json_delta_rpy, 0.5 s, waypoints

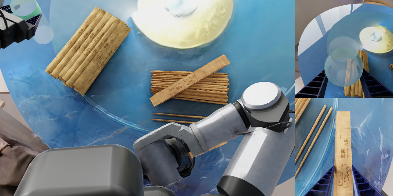R 172 -229 51, 13 -41 -90, -95 -31 1, 38. L 547 159 300, 71 -42 -56, -50 -86 0, 61. Camera 96 -105 1084, 24 -2 -97, -9 -100 0

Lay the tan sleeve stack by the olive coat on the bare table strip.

{"right": {"position": {"x": -48.5, "y": -46.2, "z": -17.1}, "rotation": {"roll": -3.7, "pitch": -1.6, "yaw": -17.4}, "grip": 0.25}, "left": {"position": {"x": 0.0, "y": 0.1, "z": 0.2}, "rotation": {"roll": 0.0, "pitch": 0.0, "yaw": 0.1}, "grip": 0.44}}
